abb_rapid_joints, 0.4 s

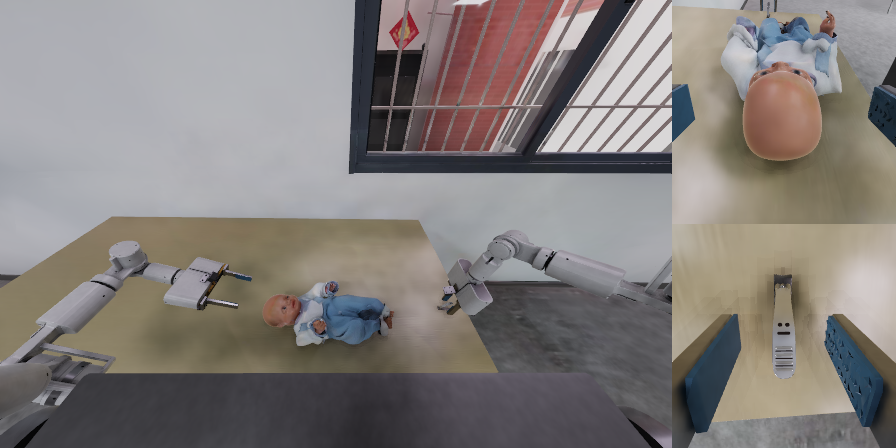R joints -26 44 9 -78 79 74 -54, 417 -429 34, 1 9 -100, 100 -9 0, 46. L joints -110 -56 104 -76 -108 90 86, 400 320 168, -6 -94 -32, -100 4 6, 94. Torso joints 227. Base. Camera 56 -1 739, 77 0 -64, 0 -100 -1
T_ROB_R: MoveAbsJ [-25.6,43.8,9.2,-78.1,78.7,74.2,-53.9], vmax, fine, tool0;
T_ROB_R: g_MoveTo 45.7;
T_ROB_L: MoveAbsJ [-110.3,-55.8,104.5,-76.0,-107.8,90.0,86.1], vmax, fine, tool0;
T_ROB_L: g_MoveTo 94.0;
Set_torso [227.3];
Set_base [0.0,0.0,0.0];

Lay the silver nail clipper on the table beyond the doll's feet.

T_ROB_R: MoveAbsJ [-26.1,44.0,9.2,-77.6,78.5,73.7,-54.1], vmax, fine, tool0;
T_ROB_R: g_MoveTo 46.3;
Set_base [-0.2,0.0,0.0];
